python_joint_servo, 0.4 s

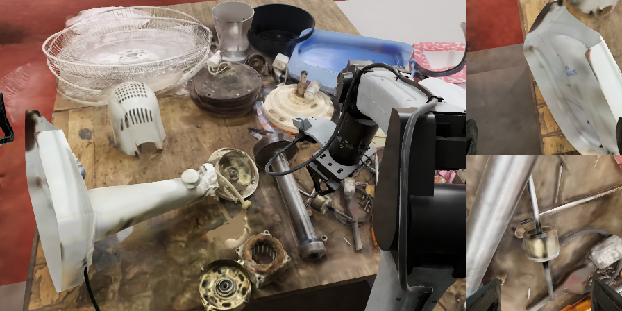R joints -7 104 80 -61 -5 -45, 355 -259 99, 10 7 -99, 63 -78 1, 64. L joints 13 77 98 -83 5 11, 276 277 321, 48 2 -88, 2 -100 -1, 98. Camera -99 -53 681, 67 -3 -74, -4 -100 0
right.servo_j([-0.117, 1.820, 1.400, -1.057, -0.079, -0.793])
right.gripper.move(0.064)
left.servo_j([0.221, 1.339, 1.719, -1.454, 0.089, 0.184])
left.gripper.move(0.098)

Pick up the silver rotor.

right.servo_j([-0.093, 1.900, 1.463, -1.101, -0.048, -0.904])
right.gripper.move(0.057)
